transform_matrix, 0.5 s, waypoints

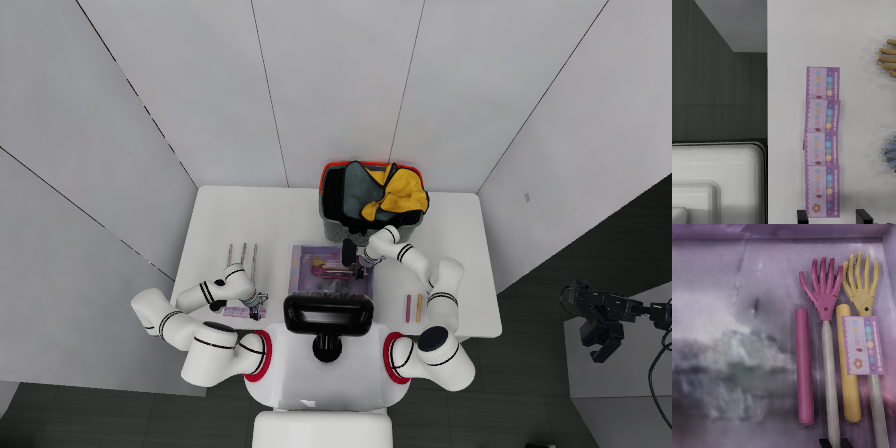R 355 -84 18, 1 24 -97, 100 -2 1, 8. L 197 253 51, -1 0 -100, 100 -1 -1, 42. Camera -104 -16 1292, 46 1 -89, 2 -100 0
right matrix: 0.014 1.000 0.013 0.355 0.972 -0.016 0.235 -0.084 0.236 0.010 -0.972 0.018; gripper: 0.008
left matrix: 0.007 1.000 -0.011 0.197 1.000 -0.007 0.002 0.253 0.001 -0.011 -1.000 0.051; gripper: 0.042

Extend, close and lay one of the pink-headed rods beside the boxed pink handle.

right matrix: 0.014 1.000 0.012 0.355 0.972 -0.016 0.234 -0.087 0.235 0.009 -0.972 0.029; gripper: 0.025
left matrix: 0.005 1.000 -0.011 0.198 1.000 -0.005 0.003 0.253 0.003 -0.012 -1.000 0.028; gripper: 0.043
